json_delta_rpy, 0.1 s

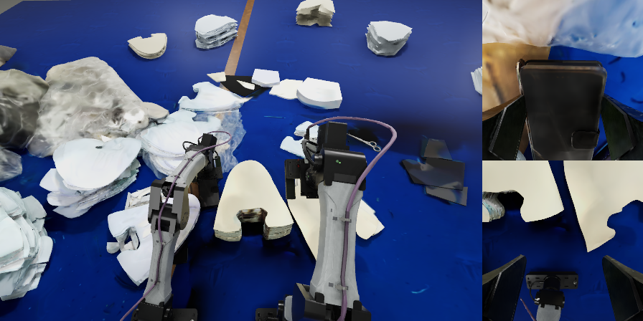R 274 -233 313, 45 -1 -89, 0 -100 0, 87. L 514 103 20, 33 10 -94, 18 -98 -4, 79. Camera -49 -56 873, 62 1 -78, 0 -100 -1

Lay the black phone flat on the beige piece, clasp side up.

{"left": {"position": {"x": 3.9, "y": 2.4, "z": 18.1}, "rotation": {"roll": -0.9, "pitch": -1.2, "yaw": 0.9}, "grip": 0.69}}
